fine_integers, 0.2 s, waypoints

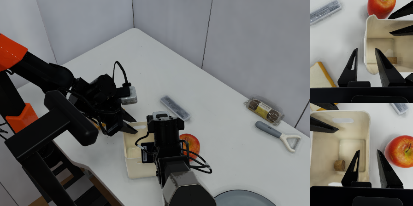R 243 7 91, 41 60 -69, 81 -58 -3, 33. L 226 94 108, 56 -42 -72, -57 -82 3, 33. Camera -99 -341 813, 46 49 -75, 73 -68 0
24260,725,9141,-23009,-11611,-9739,3272,22602,9419,10777,25774,-7947,10291,3323

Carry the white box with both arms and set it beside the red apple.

24168,775,9351,-22873,-11574,-9810,3366,22663,9387,11036,25739,-8099,10358,3382
